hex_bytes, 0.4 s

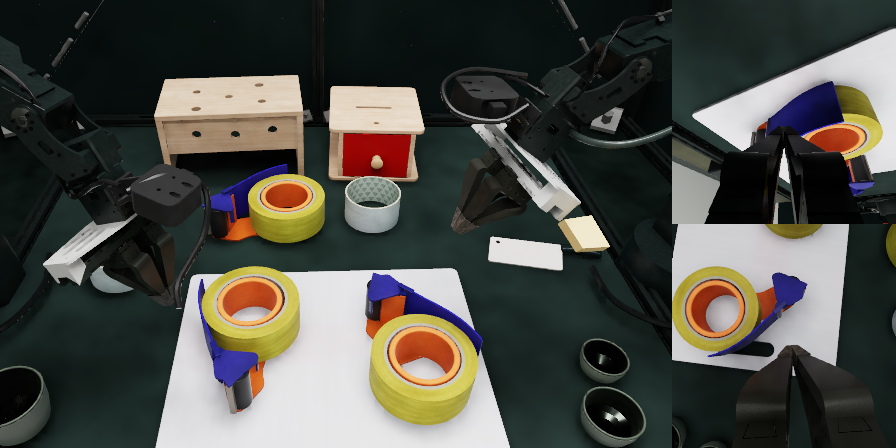R 143 361 451, -59 80 -13, -22 0 98, 0. L -172 418 394, 40 90 -19, 42 1 91, 0. Camera 510, 1 63 77, 100 -2 0

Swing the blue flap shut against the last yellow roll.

80080080080080080000370E7FA64C81A7FB81100D
